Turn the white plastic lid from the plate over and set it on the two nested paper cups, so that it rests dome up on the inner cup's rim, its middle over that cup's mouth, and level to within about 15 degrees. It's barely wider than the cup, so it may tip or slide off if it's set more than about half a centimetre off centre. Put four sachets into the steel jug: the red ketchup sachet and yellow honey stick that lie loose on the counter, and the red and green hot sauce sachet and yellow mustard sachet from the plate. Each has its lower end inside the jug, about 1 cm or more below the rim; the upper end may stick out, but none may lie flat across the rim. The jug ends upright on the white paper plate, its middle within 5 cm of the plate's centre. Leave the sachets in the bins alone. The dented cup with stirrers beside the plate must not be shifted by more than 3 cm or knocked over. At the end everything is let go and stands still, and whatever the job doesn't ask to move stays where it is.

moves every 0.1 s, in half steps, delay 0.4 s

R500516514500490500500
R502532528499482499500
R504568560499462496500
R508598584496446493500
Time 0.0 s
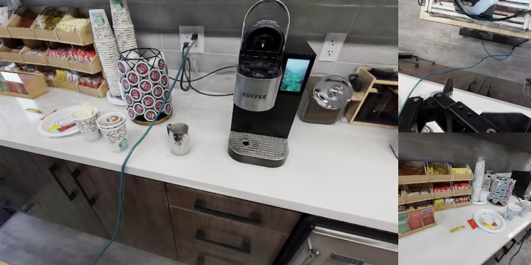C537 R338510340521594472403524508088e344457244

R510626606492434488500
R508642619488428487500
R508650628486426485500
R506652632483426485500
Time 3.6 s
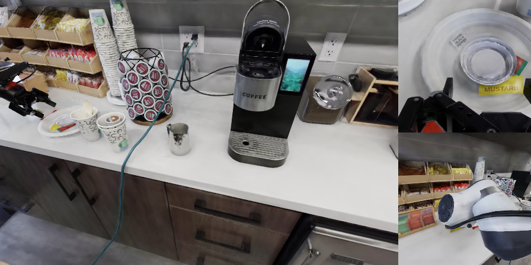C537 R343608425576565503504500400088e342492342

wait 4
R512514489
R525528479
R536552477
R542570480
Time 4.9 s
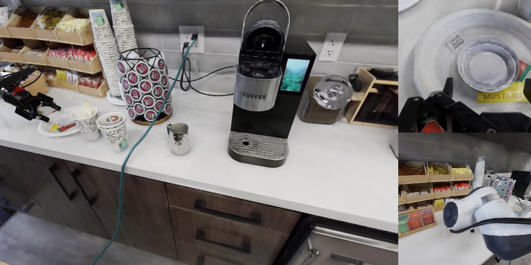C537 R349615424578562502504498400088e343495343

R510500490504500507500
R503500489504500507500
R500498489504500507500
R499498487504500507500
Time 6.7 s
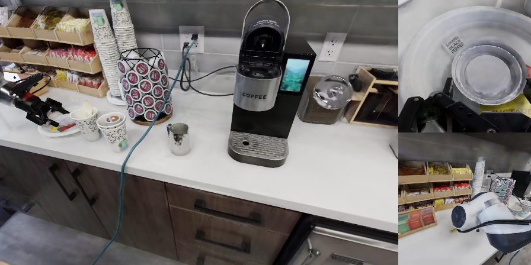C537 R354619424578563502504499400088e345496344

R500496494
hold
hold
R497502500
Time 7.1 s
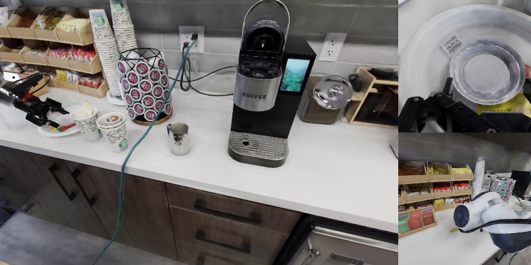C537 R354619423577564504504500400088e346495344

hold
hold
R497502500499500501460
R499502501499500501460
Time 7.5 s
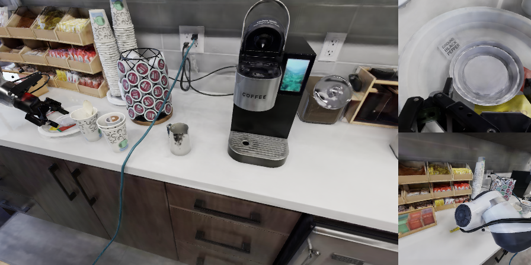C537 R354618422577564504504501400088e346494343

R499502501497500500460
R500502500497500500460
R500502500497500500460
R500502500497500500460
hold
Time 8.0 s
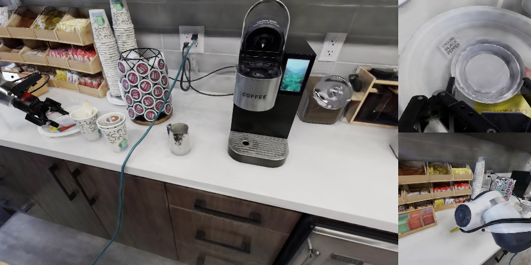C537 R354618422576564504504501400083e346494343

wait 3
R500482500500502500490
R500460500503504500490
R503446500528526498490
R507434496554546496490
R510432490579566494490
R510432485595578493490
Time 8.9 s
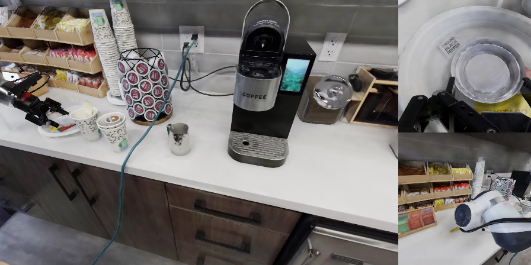C537 R354618423576565504504501400083e346493343

R512434481605584491490
R512436481609584490490
R513442479612584490490
R513446479613582492490
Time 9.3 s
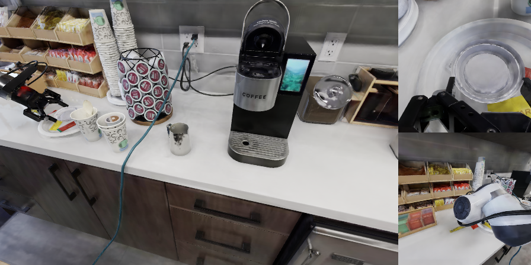C537 R355609424578563504478533408083e346490341

R515456481616582492490
R515462481618580493490
R513472482619578492490
R513480482619576492490
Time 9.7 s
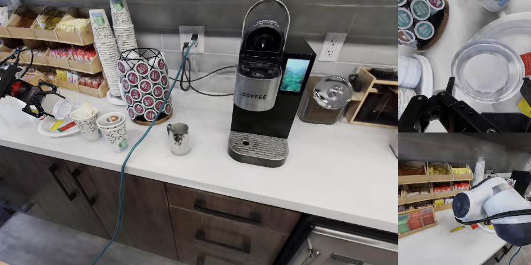C537 R357602424582558505450574455083e343486338

R513490482619574492490
R512496483622572492490
R510504485619570492490
R509510486616566492490
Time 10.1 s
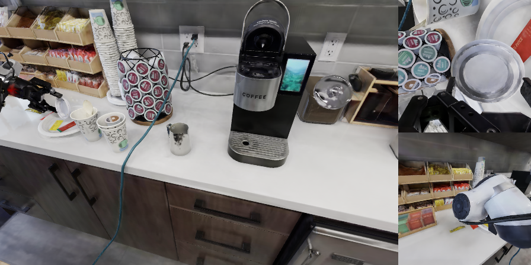C537 R359599423585553505448581526083e340485336

R509514489603558493490
R507514490592552493490
R506516492572540492490
R503518494557532493490
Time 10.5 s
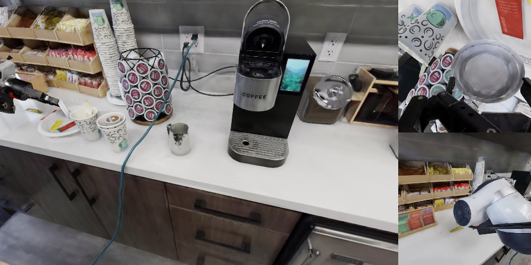C537 R361599422588547506472541587082e336486336

R499524499537522495490
R497528500523514495490
R496522504513510496490
R496514507507506496490
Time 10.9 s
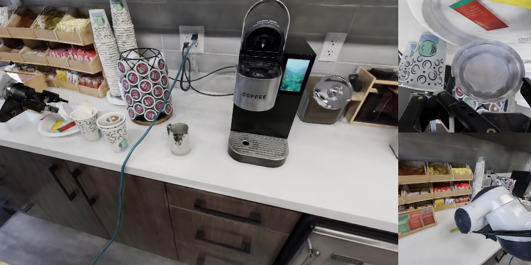C537 R363601420589544505489510599082e334488337

R494506508504504496490
R494502508
R493500507
R494502506
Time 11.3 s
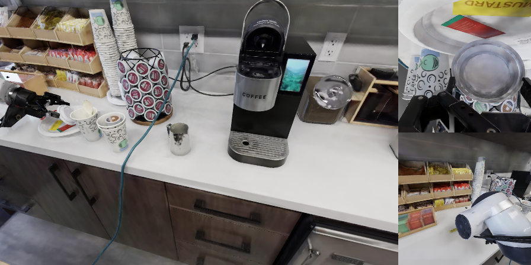C537 R363605420590543505494502600082e333490338

R494502506
R496502504
R497502503
hold
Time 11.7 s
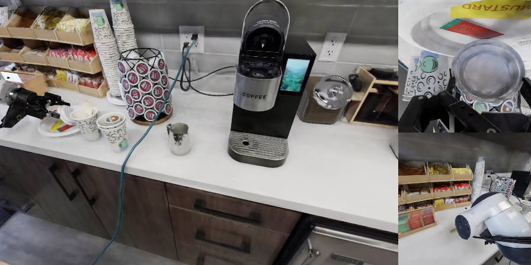C537 R363605420590543505494501600082e333490338

hold
hold
hold
hold
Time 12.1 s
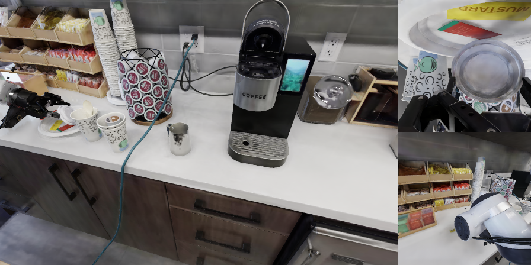C537 R363605421590543505494501600082e332491338

hold
hold
hold
hold
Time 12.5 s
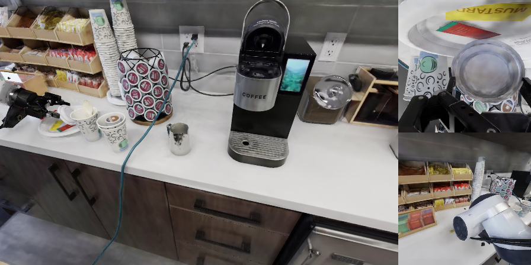C537 R362605421591541504495500600082e331492339

R500500497500500503514
R500500497500500503507
R500500497500500503507
hold
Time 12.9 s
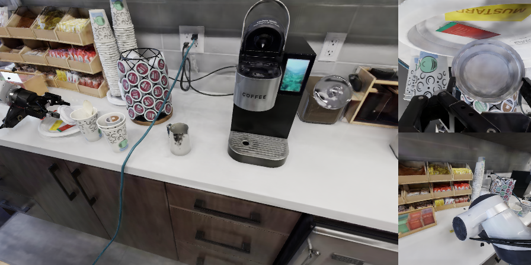C537 R362605421591541504495500600082e331492339

hold
hold
hold
hold
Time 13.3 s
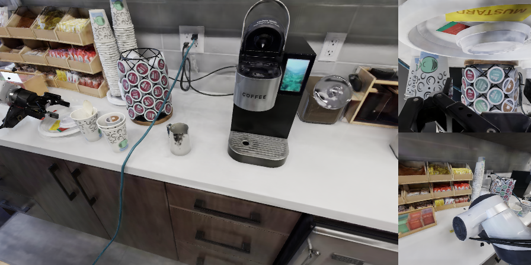C537 R362605421591542504496500600088e331492339

hold
hold
hold
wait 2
R489484497497500503500
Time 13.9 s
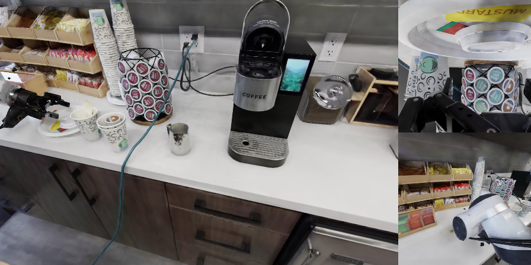C537 R362605421591542504496500600088e331492339

R479472495496498504500
R479476495481490518500
R485484495469484532500
R494494494456474547500
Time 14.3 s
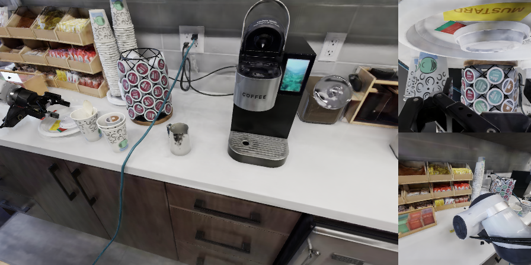C537 R362604421590543504496500600088e332491338

R506498494450466555500
R509500492450460561500
R506502489452454562500
R502504487456448564500
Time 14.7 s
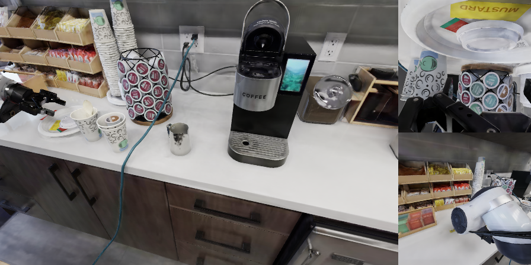C537 R358603421584555504489510599088e336486336

R498508486460444563500
R495510486466442563500
R495510486470440561500
R495510489476440559500
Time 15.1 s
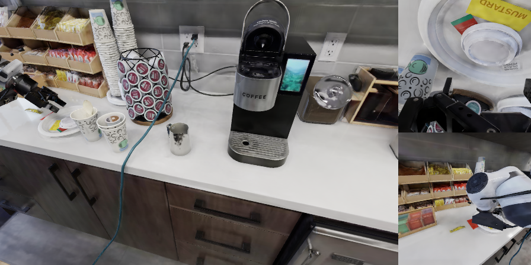C537 R359604422560580503463524590088e348477331

R495510491480442555500
R496510493486450546500
R493510496492456541500
R492510497495466530500
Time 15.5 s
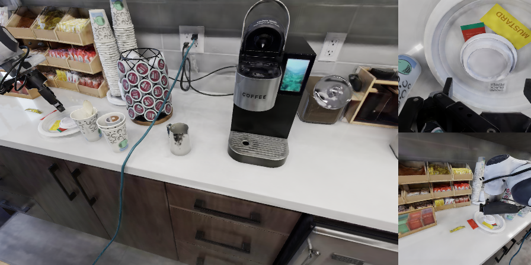C537 R358605421528596502432519571088e360472326

R489512497497474523500
R489514500497482514500
R487514501497488508500
R489514503497494506500
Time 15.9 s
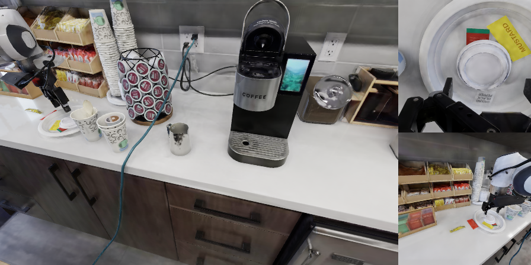C537 R359605421506600501415505553088e368471324

R490514504498496504500
R493516504
R496516504
R497514503
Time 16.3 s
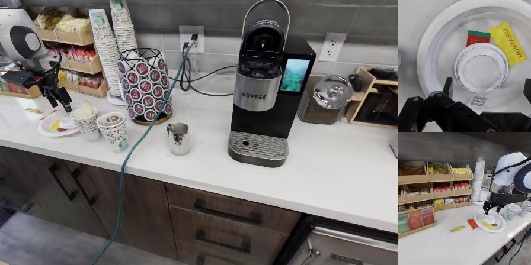C537 R358605420502600501412501548088e371471323

R498514504
R498514504
R497514506
R497514506
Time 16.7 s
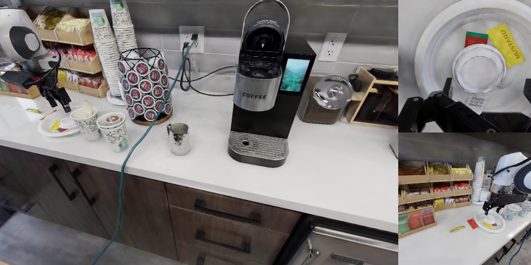C537 R358605420501600501412501548088e371471323

R496514504
R496514504
R496514504
R496514504
R497514506
R497512506
R498510507
R500506508
R500506508
R500504508
R500504508
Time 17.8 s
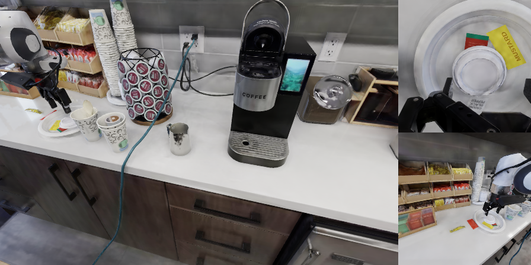C537 R357606419501600500412500547088e371472324

R500504508
R500504508
R500504508
R505518511
R511532514
R514546515
R518554513
R515554510
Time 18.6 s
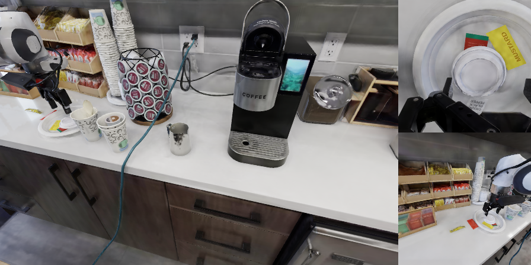C537 R357607420500600500412500547088e372473325

R514550509
R510542507
R506536506500498494500
R506522506500498494500
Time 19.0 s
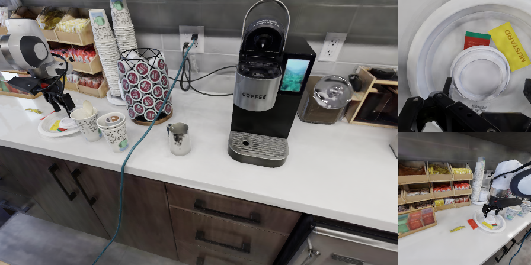C537 R359613421498600500412498547088e373476328

R506512506502498493500
R507504507502498493500
R507500504502498493500
R507500504502498493500
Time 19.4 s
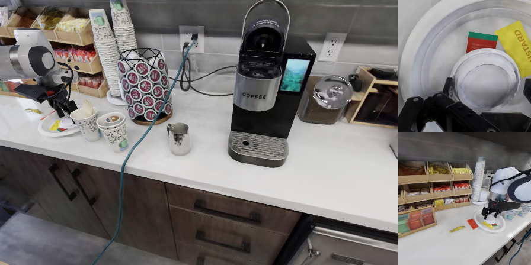C537 R359619421497600499412498547088e375479330

R508500503502498493500
R508500503502498493500
R508500503502500493500
R507500502502500493500
R507500502502500493500
R507502502500500494500
R508502500499500493500
R508502500499500493500
R507500502499500493500
R507500502500498494500
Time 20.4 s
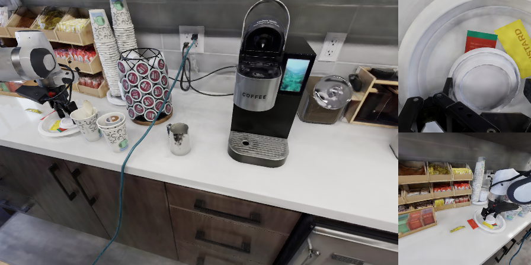C537 R359620422497600500412497547088e375480331

R506500500499498493500
R507500499499498493500
R507502499499498493500
R507502499499500493500
R508502500499500493500
R508500500499500493500
R508500500499500493500
R507500499499500493500
R507500499499500493500
R507500499499500493500
R507500499499500493460
R507500499499500493460
R507500499500500494460
R506500497500500494460
R506500497499500496460
R506500497499502496460
R507500496
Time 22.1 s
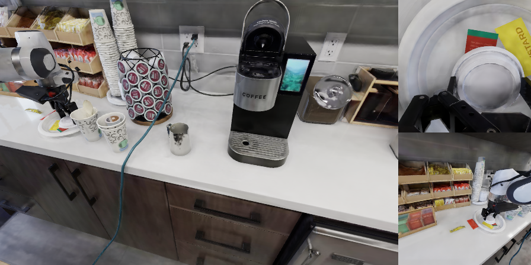C537 R359620422498600500411498546080e374480331

R506500494
R506500494
R506500494
R506478494
R506458494
R507412487500498497490
R509370478500496497490
R514328459499490499490
R520306437497486500490
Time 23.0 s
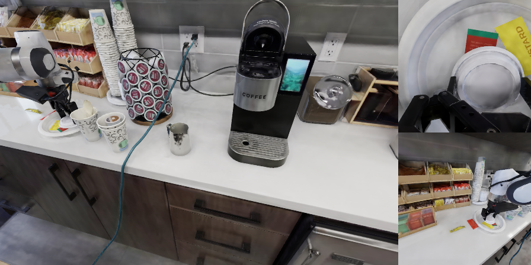C537 R359619422499600500411499546080e374479330

R529298417496480498490
R535302403497476497490
R569350387497470497490
R601396374497466497490
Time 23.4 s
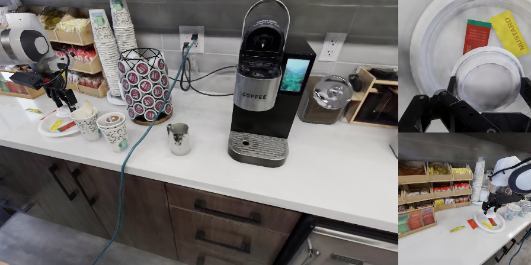C537 R361596423499600501410498543080e370469320

R635452366499470499490
R653488368499474499490
R653508377497478500490
R644512391500480500490
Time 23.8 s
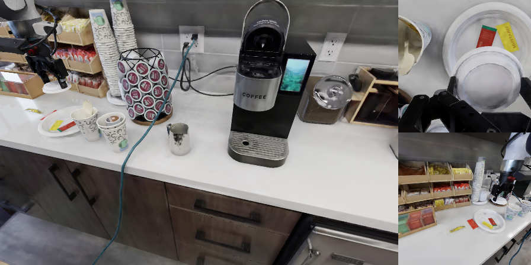C537 R369574414500600501405499531080e366459305

R618512413503484500490
R597508428504486502490
R567504445504488502490
R545500457504490499490
